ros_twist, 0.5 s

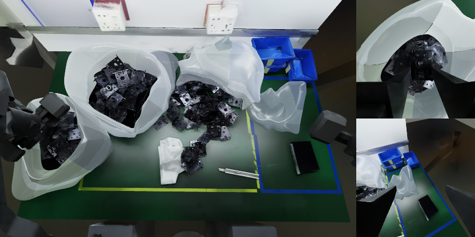R 312 -374 302, 70 -31 -64, -41 -91 -1, 86. L 334 383 188, 20 10 -97, 76 -65 9, 34. Camera 153 15 761, 35 0 -94, 1 -100 0

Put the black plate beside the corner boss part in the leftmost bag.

right_twist: {linear: {x: 0.000, y: 0.000, z: 0.000}, angular: {x: 0.00, y: 0.00, z: 0.00}}
right_gripper: {position: 0.086}
left_twist: {linear: {x: 0.000, y: 0.001, z: -0.014}, angular: {x: 0.00, y: 0.00, z: 0.00}}
left_gripper: {position: 0.029}
